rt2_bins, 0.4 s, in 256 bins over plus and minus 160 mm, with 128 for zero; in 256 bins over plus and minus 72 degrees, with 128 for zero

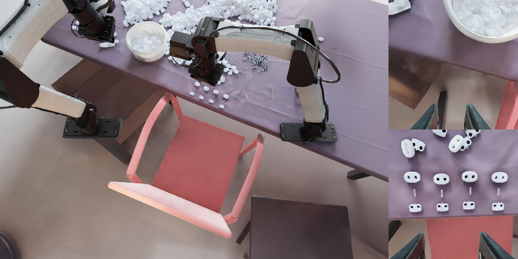R 147 -22 114, 14 -8 -99, -41 -91 1, 44. L 241 312 205, 29 -5 -96, -14 -99 1, 22. Camera -316 11 812, 37 1 -93, 3 -100 0

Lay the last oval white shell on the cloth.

0 127 127 128 128 128 128 141 128 128 128 128 128 128 197
